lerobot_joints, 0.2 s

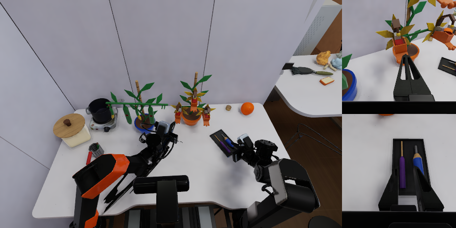R joints -16 96 -17 -41 37 -25, 328 -315 59, 78 41 -47, 47 -88 2, 22. L joints -51 117 -57 -57 22 -2, 385 -35 173, 88 -47 -5, -47 -88 1, 0. Camera -88 -18 814, 64 -1 -77, -2 -100 -1
{"right_j1.pos": -15.7, "right_j2.pos": 96.0, "right_j3.pos": -17.4, "right_j4.pos": -41.4, "right_j5.pos": 37.4, "right_j6.pos": -24.7, "right_grip.pos": 24, "left_j1.pos": -51.2, "left_j2.pos": 117.4, "left_j3.pos": -57.5, "left_j4.pos": -57.0, "left_j5.pos": 22.5, "left_j6.pos": -1.8, "left_grip.pos": 0}

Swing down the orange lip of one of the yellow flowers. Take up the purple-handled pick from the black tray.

{"right_j1.pos": -13.5, "right_j2.pos": 101.9, "right_j3.pos": -15.0, "right_j4.pos": -48.5, "right_j5.pos": 35.4, "right_j6.pos": -23.5, "right_grip.pos": 23, "left_j1.pos": -50.2, "left_j2.pos": 121.9, "left_j3.pos": -62.6, "left_j4.pos": -55.5, "left_j5.pos": 22.3, "left_j6.pos": -1.8, "left_grip.pos": 0}
